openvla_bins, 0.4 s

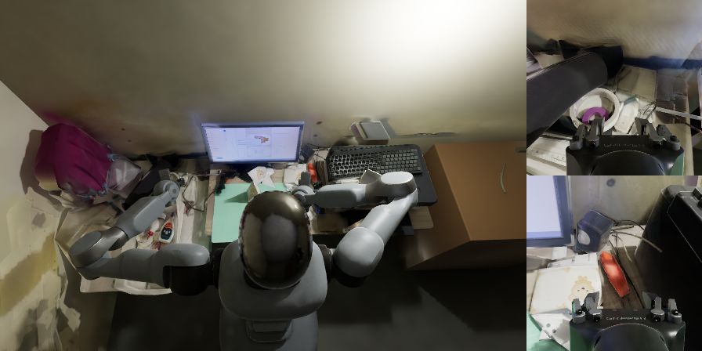R 241 25 1423, 30 -21 93, 95 12 -28, 67. L -435 27 1445, -15 -14 98, 97 -23 11, 48. Camera 1406, 0 -47 -88

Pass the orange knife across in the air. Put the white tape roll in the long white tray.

128 128 128 128 128 128 166 128 128 130 128 128 128 116
